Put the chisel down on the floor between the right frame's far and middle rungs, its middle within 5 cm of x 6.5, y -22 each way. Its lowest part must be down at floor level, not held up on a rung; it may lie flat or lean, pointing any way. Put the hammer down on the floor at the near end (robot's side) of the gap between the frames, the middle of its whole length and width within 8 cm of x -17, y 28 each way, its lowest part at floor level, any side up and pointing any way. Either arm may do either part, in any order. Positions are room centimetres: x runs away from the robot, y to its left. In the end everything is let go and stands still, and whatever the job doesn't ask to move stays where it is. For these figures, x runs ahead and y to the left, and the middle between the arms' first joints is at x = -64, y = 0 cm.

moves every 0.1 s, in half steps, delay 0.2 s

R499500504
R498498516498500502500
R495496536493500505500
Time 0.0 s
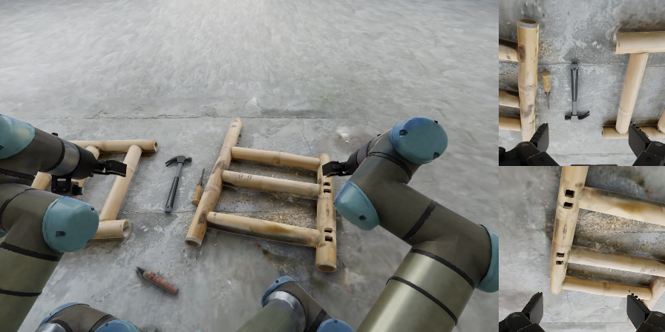C548 R568635362499587550400499500088 L401633363499587549400500498088

R492494560489500509500
R486498581485500510500
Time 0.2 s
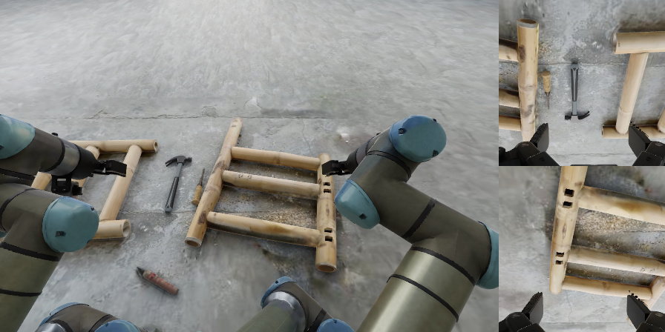C548 R568635364499587549400498500088 L401633363499587549400500498088

R475506604483500510500
R458518626481502508500
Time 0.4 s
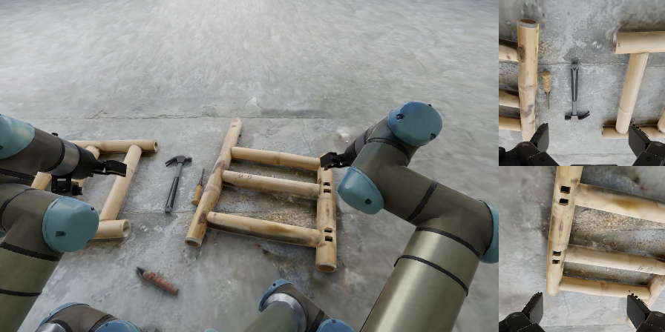C548 R567634370496589546400495501088 L401633363499587549400500498088

R435532647479502505500
R406552663477502503500
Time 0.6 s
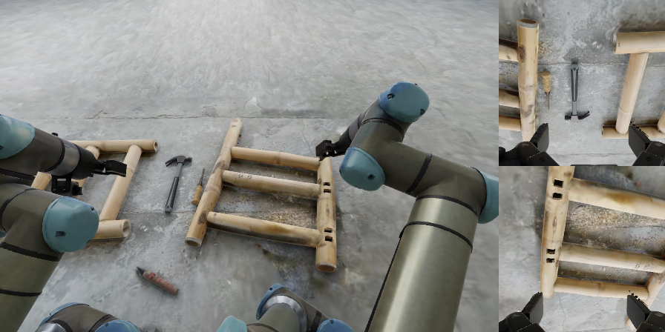C548 R565635379493591540400492501088 L401633363499587549400500498088

R375574673476502501500
R341598673478502497500
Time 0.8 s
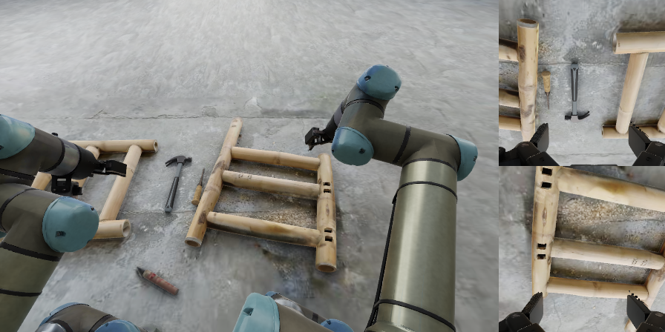C548 R558638393492594534400491502088 L401633363499587549400500498088

R308618663479502493500
R276640645481502491500
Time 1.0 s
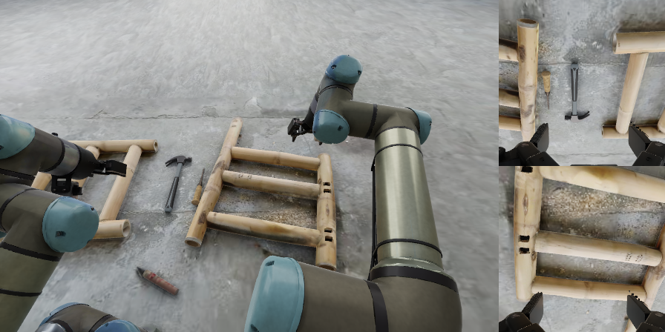C548 R546645409492596527401491504088 L401633363499587549400500498088

R252656621483502488500
R338606568491500493500
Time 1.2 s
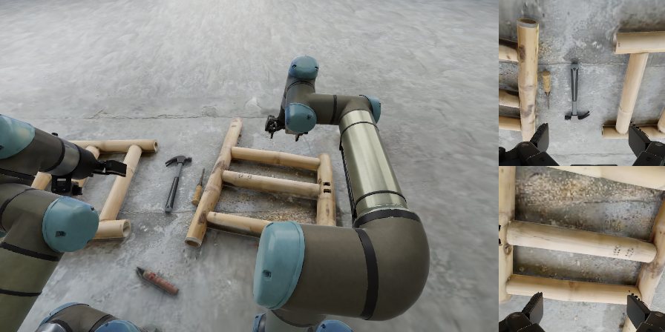C548 R528656424494598521400493505088 L401633363499587549400500498088

R333612547495500491500
R308628532495500489500
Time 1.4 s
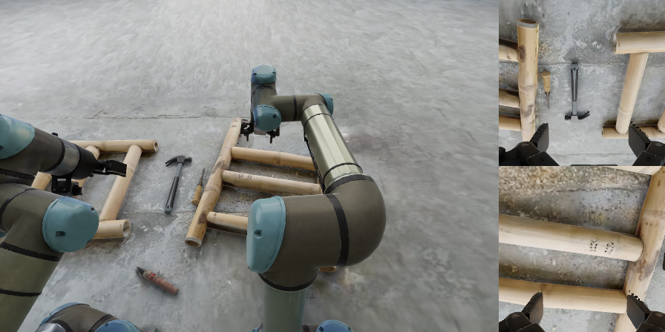C548 R507670434498599516400497506088 L401633363499587549400500498088

R328614524495500489500
R344610506497500492500
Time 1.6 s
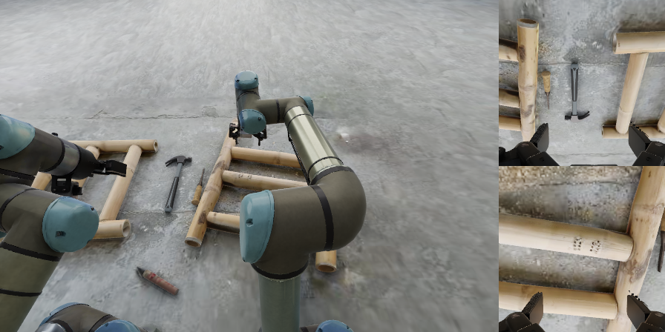C548 R493679438500599515400499506088 L401633363499587549400500498088

R336618493499502490500
R291652481500500488500
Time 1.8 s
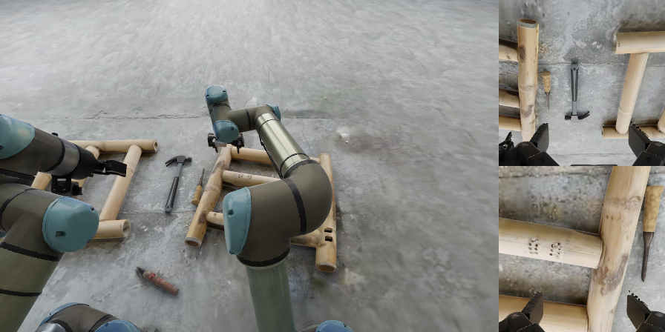C548 R477690440504599513400503506088 L401633363499587549400500498088

R332628470501500490500
R377598470501500494500
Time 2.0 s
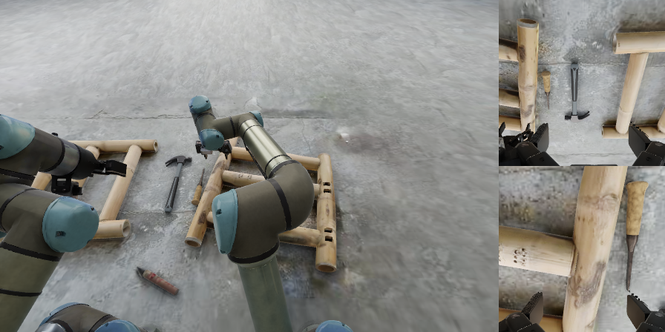C548 R460702439507599513400506506088 L401633363499587549400500498088

R424560478
R469526492
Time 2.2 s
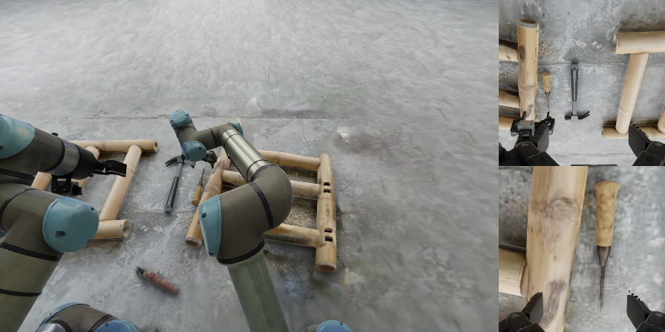C548 R445713436510599513401509506088 L401633363499587549400500498088

R492508497
hold
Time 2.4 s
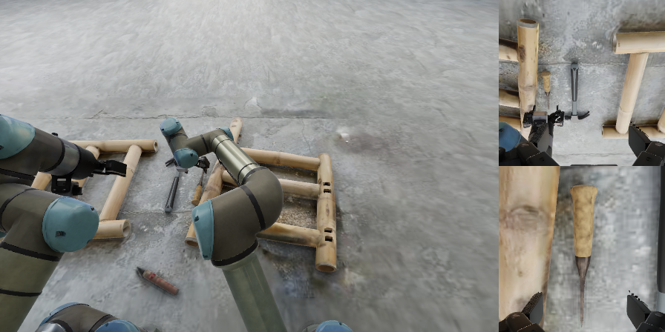C548 R439718434511599513401510506088 L401633363499587549400500498088

hold
hold
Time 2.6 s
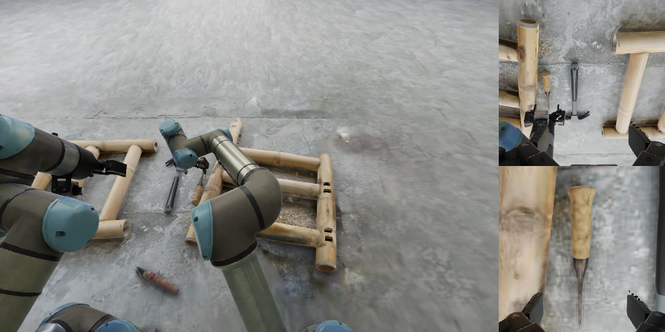C548 R439718434511599513401510506088 L401633363499587549400500498088

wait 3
R504510502500500498460
R505520507500500498460
R507528507500500500460
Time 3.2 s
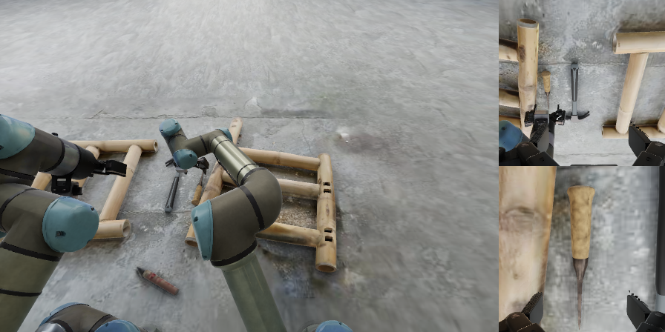C548 R439718434511599513401510506088 L401633363499587549400500498088

R507528507500500500460
R509530505500502500472
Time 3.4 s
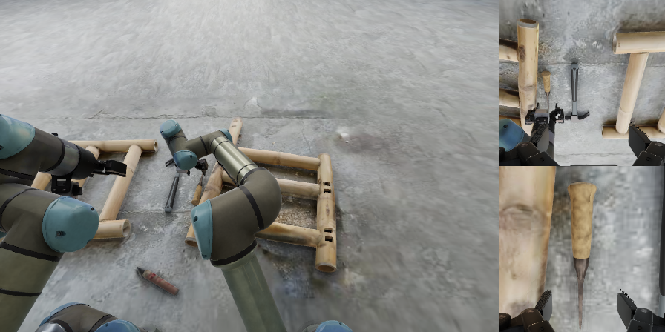C548 R439720435511598514401511506064 L401633363499587549400500498088

R509530507500502500481
R509530505498502500493
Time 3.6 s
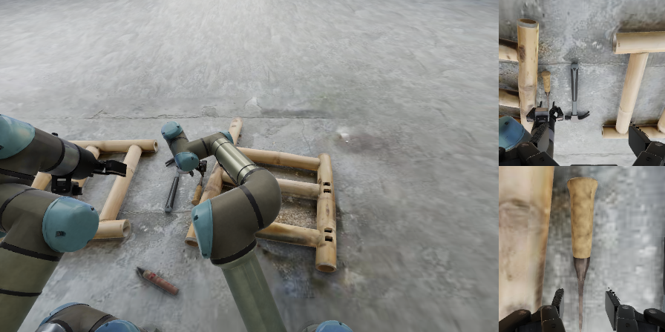C548 R439723435511598514401510506041 L401633363499587549400500498088

R509530505
R508532503
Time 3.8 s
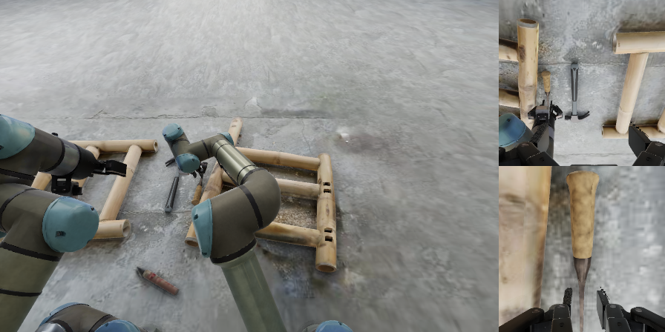C548 R440725436511598514401510507028 L401633363499587549400500498088

R505530505
R506530503
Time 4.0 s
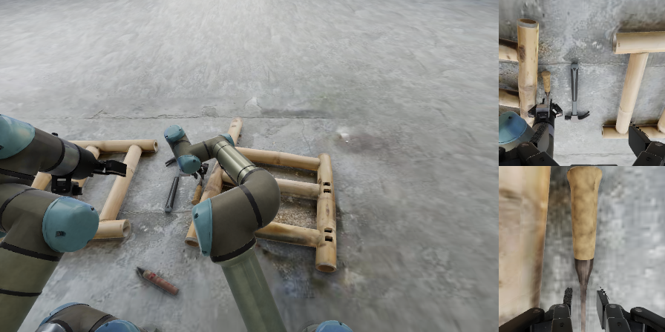C548 R441728437512598513401511507028 L401633363499587549400500498088

R504526502
R504520501
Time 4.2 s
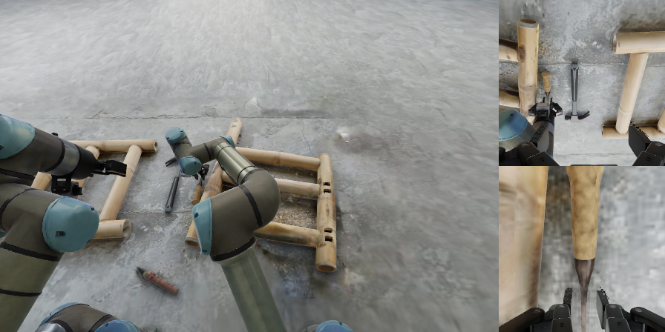C548 R441730437512598513401511507028 L401633363499587549400500498088

R504518501
R504510499
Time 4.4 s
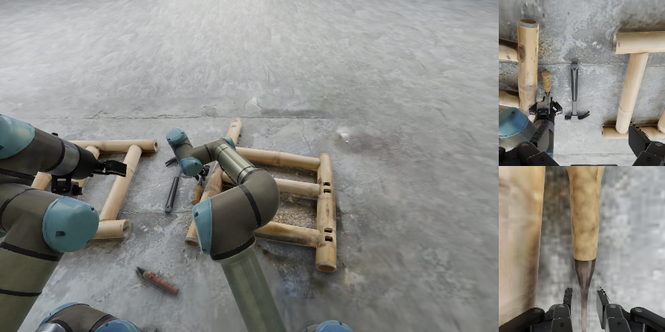C548 R441732437512598513401511507028 L401633363499587549400500498088

R504506501
R502502498500500500472
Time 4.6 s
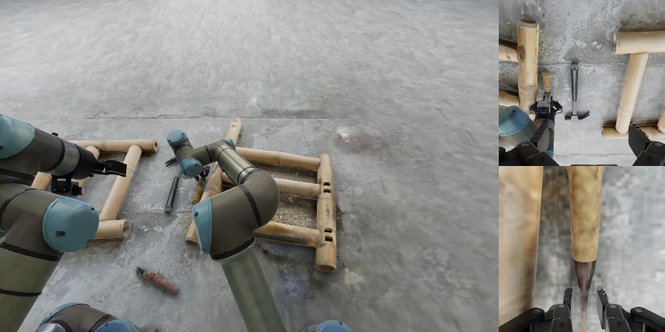C548 R441733438512598513401511507028 L401633363499587549400500498088

R502500500500500500472
R500500500500500500473
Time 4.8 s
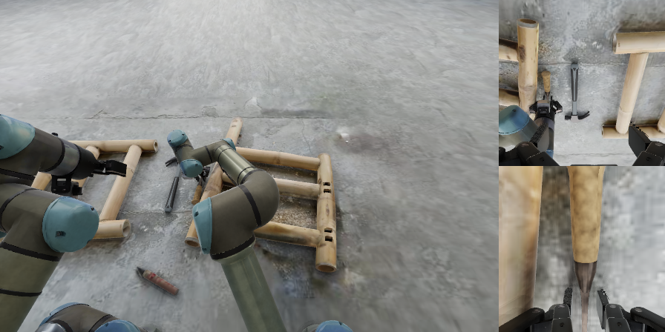C548 R441734437512598513401511507028 L401633363499587549400500498088

R500500498500500500488
hold
